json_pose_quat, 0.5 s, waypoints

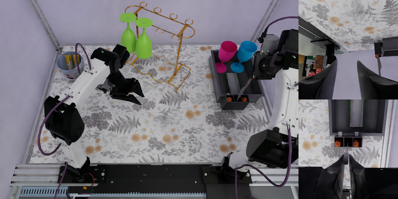R 326 -388 279, 62 1 -79, 1 -100 0, 6. L 264 63 196, -14 -39 -91, 94 -34 0, 35. Camera -173 11 945, 50 1 -86, 1 -100 -1
{"right": {"position": [0.326, -0.388, 0.279], "rotation": [0.004, -0.945, -0.006, -0.327], "gripper": 0.006}, "left": {"position": [0.264, 0.063, 0.196], "rotation": [0.124, 0.799, 0.561, -0.175], "gripper": 0.035}}

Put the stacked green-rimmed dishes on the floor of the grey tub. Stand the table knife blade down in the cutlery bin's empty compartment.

{"right": {"position": [0.327, -0.389, 0.250], "rotation": [0.000, -0.944, -0.008, -0.330], "gripper": 0.000}, "left": {"position": [0.264, 0.063, 0.195], "rotation": [0.123, 0.800, 0.561, -0.175]}}
